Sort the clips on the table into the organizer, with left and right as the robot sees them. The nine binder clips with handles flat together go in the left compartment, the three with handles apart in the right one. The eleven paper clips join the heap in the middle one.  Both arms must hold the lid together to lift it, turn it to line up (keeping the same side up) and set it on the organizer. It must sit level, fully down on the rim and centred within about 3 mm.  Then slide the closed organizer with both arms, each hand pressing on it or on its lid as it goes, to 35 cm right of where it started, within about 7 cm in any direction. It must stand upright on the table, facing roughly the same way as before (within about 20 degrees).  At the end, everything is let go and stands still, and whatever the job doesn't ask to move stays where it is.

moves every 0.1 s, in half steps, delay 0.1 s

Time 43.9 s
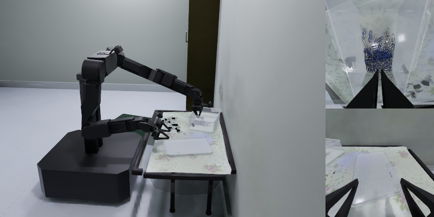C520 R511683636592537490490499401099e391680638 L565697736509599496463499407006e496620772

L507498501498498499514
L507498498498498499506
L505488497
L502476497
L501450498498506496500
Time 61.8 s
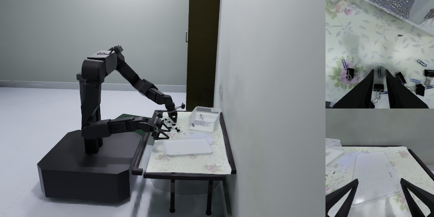C520 R511683636592537490490499401099e391680638 L524707741531595502506500400027e467649797

L499508502499500502495
L499506502502500501495
L496506502502498501494
L499506502500500500494
L497506500499500502494
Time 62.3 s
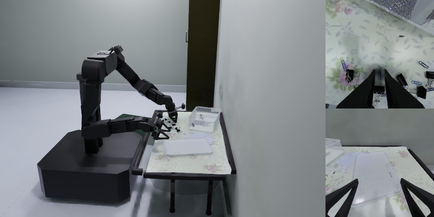C520 R511683636592537490490499401099e391680638 L525708741532595502507500400020e467649797

L500500500500500500500
hold
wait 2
L500502500502500501495
L500504500500500503495
L501502498500500500495
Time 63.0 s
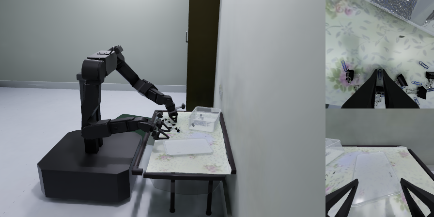C520 R511683636592537490490499401099e391680638 L525708742532595502507500400012e467649797

L501502498500500500495
L500502497502500501495
L500502497502502501495
L501502496500502500495
L501502496500502500495
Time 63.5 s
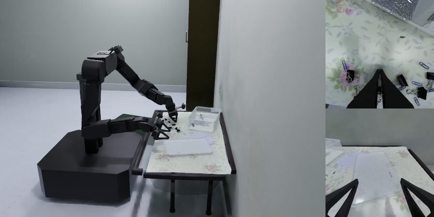C520 R511683636592537490490499401099e391680638 L525708742531595502508500400005e467649797

L500502497500502500507
hold
L500490497
L501478498500502503500
L515440497500508503500
L531406499500514503500
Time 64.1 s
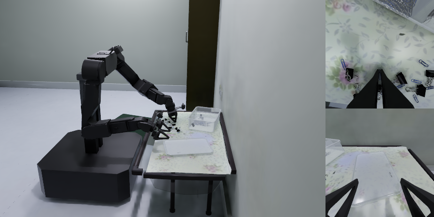C520 R511683636592537490490499401099e391680638 L523707741527596501506500400005e468648797

L559370503501518498500
L564366515503520500500
L575396511503522502500
L588422508503520502500
L593458515505510504500e552426483
